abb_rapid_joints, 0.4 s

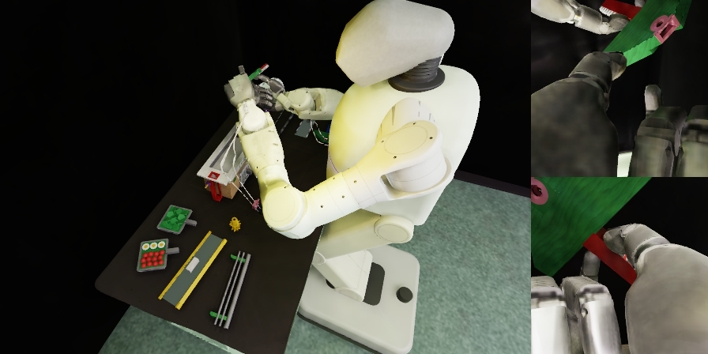R joints 15 -27 65 110 1 -37 23, 525 -208 304, 76 11 65, -65 4 76, 14, tips -29 -86 195, -26 -104 196, -15 -76 100, 4 -80 92, 22 -87 79. L joints 62 -26 24 92 -109 -18 -4, 507 -121 347, 24 -89 -38, 73 -9 68, 32, tips -35 84 195, -33 123 194, -12 79 98, 5 80 91, 24 86 80. Camera 148 690 863, 22 -61 -76, -94 -34 0
T_ROB_R: MoveAbsJ [14.6,-26.8,64.9,109.7,1.3,-37.1,23.3], vmax, fine, tool0;
T_ROB_R: g_MoveTo 13.7;
T_ROB_R: Set_thumb [-28.6,-85.9,195.2];
T_ROB_R: Set_index [-25.7,-103.8,195.6];
T_ROB_R: Set_middle [-15.5,-75.8,99.7];
T_ROB_R: Set_ring [3.7,-80.2,92.2];
T_ROB_R: Set_little [22.1,-87.1,79.2];
T_ROB_L: MoveAbsJ [62.2,-26.4,24.1,91.6,-109.5,-18.1,-4.3], vmax, fine, tool0;
T_ROB_L: g_MoveTo 32.0;
T_ROB_L: Set_thumb [-34.7,84.1,195.2];
T_ROB_L: Set_index [-33.0,123.2,194.4];
T_ROB_L: Set_middle [-12.2,79.2,97.7];
T_ROB_L: Set_ring [5.3,80.2,91.2];
T_ROB_L: Set_little [24.5,85.7,80.5];

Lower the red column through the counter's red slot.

T_ROB_R: g_MoveTo 0.0;
T_ROB_R: Set_thumb [-28.6,-85.7,195.3];
T_ROB_R: Set_index [-25.7,-103.9,195.6];
T_ROB_R: Set_little [22.0,-87.3,79.1];
T_ROB_L: MoveAbsJ [62.3,-24.1,23.5,89.0,-110.3,-18.9,-4.0], vmax, fine, tool0;
T_ROB_L: g_MoveTo 33.2;
T_ROB_L: Set_thumb [-34.7,84.4,195.2];
T_ROB_L: Set_index [-32.8,122.6,194.2];
T_ROB_L: Set_middle [-12.3,79.3,97.6];
T_ROB_L: Set_ring [5.3,80.3,91.1];
